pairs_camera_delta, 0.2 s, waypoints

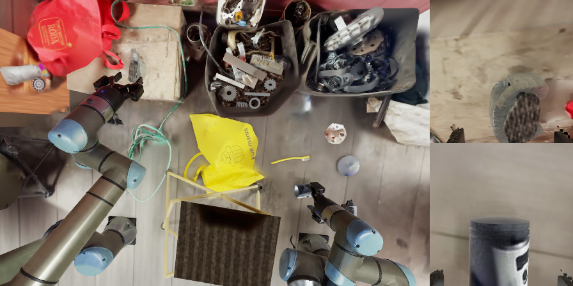R 403 226 792, 2 -9 100, 10 99 9, 88. L -297 -230 649, 19 -73 66, -97 -25 1, 72. Camera 864, -3 10 -99

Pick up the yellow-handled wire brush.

R: position x=-28 y=-49 z=-12 rotation rx=-3.5 ry=-11.3 rz=-5.1 | L: position x=+0 y=+0 z=+0 rotation rx=+0.0 ry=+0.1 rz=-0.3 grip=+1
